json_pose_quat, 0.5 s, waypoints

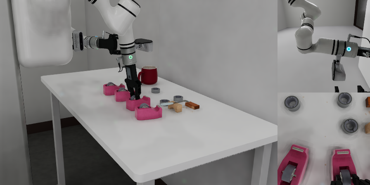R 334 -58 58, 17 2 -99, 15 -99 0, 29. L 342 87 243, 39 -92 4, -2 -5 -100, 47. Camera -184 -1149 440, 42 86 -29, 90 -44 0
{"right": {"position": [0.334, -0.058, 0.058], "rotation": [0.006, -0.994, -0.073, -0.084], "gripper": 0.029}, "left": {"position": [0.342, 0.087, 0.243], "rotation": [0.130, -0.150, 0.677, -0.709], "gripper": 0.047}}

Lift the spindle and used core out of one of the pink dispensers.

{"right": {"position": [0.332, -0.058, 0.058], "rotation": [0.006, -0.994, -0.072, -0.084], "gripper": 0.000}, "left": {"rotation": [0.129, -0.150, 0.676, -0.710], "gripper": 0.046}}
